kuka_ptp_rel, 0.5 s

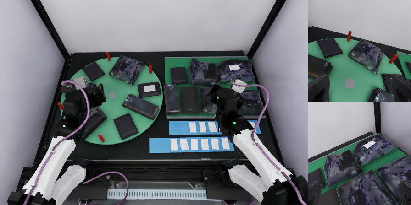R joints 18 55 36 -6 35 26, 326 -300 239, 89 -32 -33, -40 -90 -19, 87. L joints -9 47 35 -7 -7 -18, 318 271 258, 95 -4 -31, 5 -96 27, 71. Camera -166 -7 965, 51 2 -86, 2 -100 -2

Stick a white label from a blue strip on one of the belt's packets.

R: PTP_REL {A1 6.76, A2 10.79, A3 13.69, A4 -25.57, A5 4.86, A6 21.85}
R: GRIP(82.3)
L: PTP_REL {A1 -10.46, A2 0.75, A3 -0.22, A4 -3.58, A5 0.38, A6 1.89}
L: GRIP(56.8)
